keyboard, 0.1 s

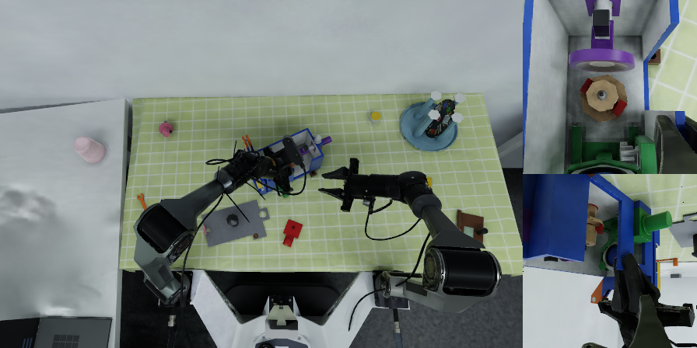R 127 851 266, -83 51 23, -24 3 -97, 33. L 31 901 322, 46 87 21, 42 -1 -91, 6. Camera 999, -5 94 33, 100 6 0

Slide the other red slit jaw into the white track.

L> a2 w3 e1 x6
